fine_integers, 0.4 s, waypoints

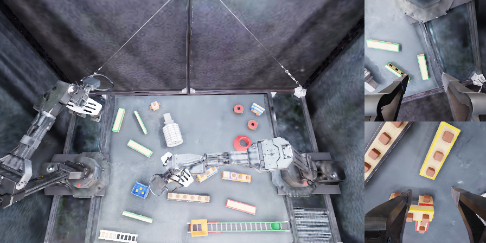R -6 51 79, 2 0 -100, 75 66 1, 55. L 189 402 235, 0 0 -100, 34 94 0, 56. Camera -188 18 1056, 40 2 -92, 0 -100 -2
-583,5108,7868,12857,28511,122,5468,18905,40171,23548,5393,30918,50,5609

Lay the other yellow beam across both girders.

-1366,7995,7434,17729,25901,63,5594,18902,40173,23542,5392,30928,48,5634
